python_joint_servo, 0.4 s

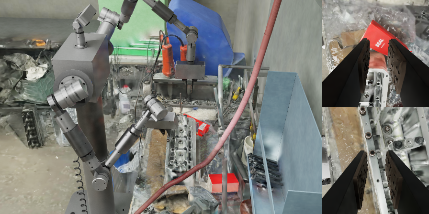R joints 120 -95 -80 -116 45 116 -44, 369 -180 213, 19 45 -87, 98 -16 13, 19. L joints -68 91 84 -102 -28 -51 86, 459 145 248, 0 0 -100, 100 5 0, 19. Camera 487 -1560 1301, -9 82 -56, 99 10 0
right.servo_j([2.102, -1.660, -1.394, -2.027, 0.785, 2.031, -0.774])
right.gripper.move(0.019)
left.servo_j([-1.184, 1.591, 1.471, -1.785, -0.496, -0.897, 1.505])
left.gripper.move(0.019)

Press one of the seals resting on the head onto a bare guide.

right.servo_j([2.437, -1.659, -1.685, -1.709, 0.666, 2.249, -0.729])
